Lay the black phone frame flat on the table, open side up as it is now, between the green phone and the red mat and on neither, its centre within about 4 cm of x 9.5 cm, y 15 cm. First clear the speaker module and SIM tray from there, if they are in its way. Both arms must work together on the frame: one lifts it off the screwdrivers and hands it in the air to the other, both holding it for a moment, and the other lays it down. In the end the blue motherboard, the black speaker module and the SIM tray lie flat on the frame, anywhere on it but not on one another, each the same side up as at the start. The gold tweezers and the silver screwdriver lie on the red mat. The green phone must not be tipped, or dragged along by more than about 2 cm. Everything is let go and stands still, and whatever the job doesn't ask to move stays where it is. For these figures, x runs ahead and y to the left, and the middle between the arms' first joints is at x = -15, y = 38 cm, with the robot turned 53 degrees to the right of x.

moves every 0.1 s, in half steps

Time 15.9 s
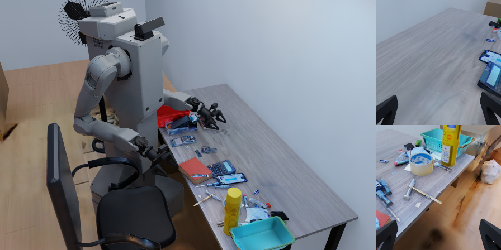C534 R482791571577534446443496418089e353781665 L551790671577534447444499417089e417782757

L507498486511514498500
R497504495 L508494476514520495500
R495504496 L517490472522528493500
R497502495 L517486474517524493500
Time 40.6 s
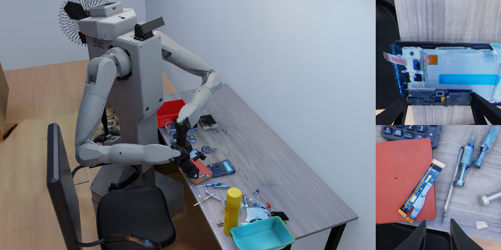C534 R512811581540588524550501414026e382768576 L490825639501600500594499535067e535754736

R587536306483492526500e645440426 L502500499500500500504
R570540339485494520500e620456448 L503500501
R553544375488498515500e592472469
R539528418492498510500e564484484 L501502502502500499490
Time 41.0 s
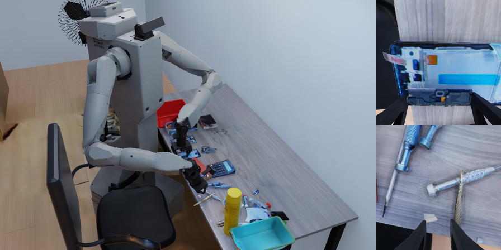C534 R520819561530594519552500415026e396763569 L490825639501600500594499534067e535754737

R523506463
R510494500 L500500500500500500504
R503498505
hold
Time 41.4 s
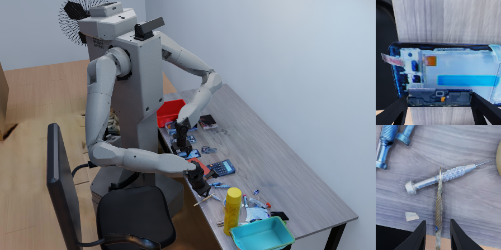C534 R522819558529594517552499415026e400762568 L491825639501600500594499535067e535754737

L500500500500500500490
R501506502501502497500 L500500500500500500514
R503512501 L499500498500500500510
R501526504 L500484500500498500507
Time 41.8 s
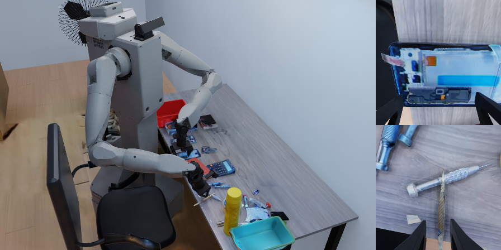C534 R522820559530594518552499415026e399763569 L491825640501600501594499535077e535753737

R501530502 L499470503
R501530497 L504450524503484505500
R499528498 L512434540504470509500
R500520500 L525454563508452512500
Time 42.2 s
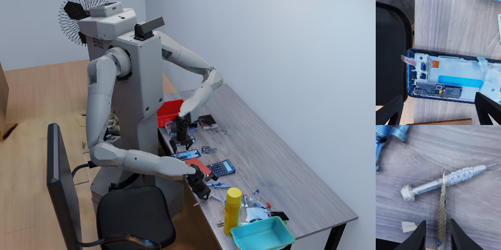C534 R522825559531593518552499415026e400764571 L490816645495600503588503548077e537751742

R500516500 L527486583512442514500
R501510497498502501475 L526502596513438515500
R501504497498502501475 L518510606513436520500
R501502497500502500488e502508511 L518506606513434520500
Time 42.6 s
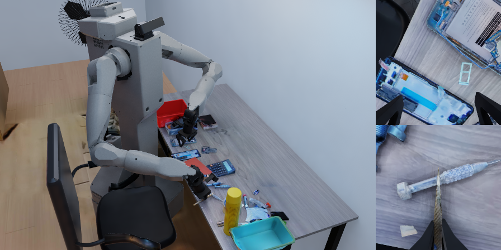C534 R522826559531593518552499415008e400765572 L495815661482598505558507581077e536745761

R501500497500502500493e502510511 L522504604513434520500
R500504500500500500493 L522504601512436518500
R498504501500500500493 L515504572511458512500
R499500496 L513504573511458512500
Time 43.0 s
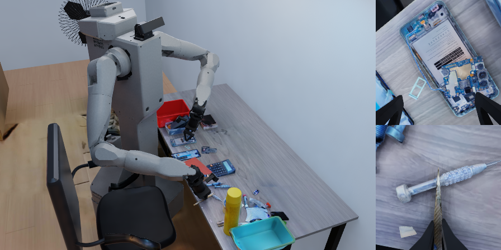C534 R523826559531593518552499414008e401766573 L499815677470595503524505597077e532738780

L506502542506470508500
L511506545507470507500
L513512552508468509500
L505524535506478508500
